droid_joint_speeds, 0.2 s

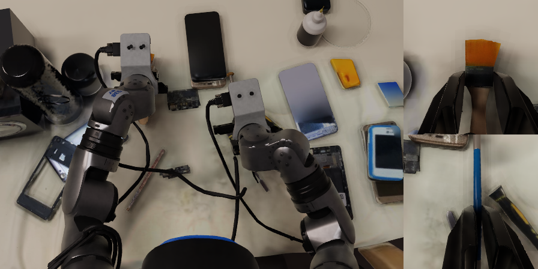R joints -43 -17 18 -2 82 68 -64, 315 -69 42, 51 9 -86, 18 -98 0, 6. L joints -64 24 -24 36 -67 57 43, 409 110 38, 56 2 -83, 1 -100 -2, 26. Camera 107 7 958, 19 0 -98, -2 -100 0

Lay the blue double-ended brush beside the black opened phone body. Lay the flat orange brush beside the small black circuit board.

[0.01, -0.01, 0.01, 0.00, -0.01, 0.00, 0.03, 1.00, 0.02, 0.01, 0.00, -0.04, -0.01, 0.02, 0.01, 0.76]
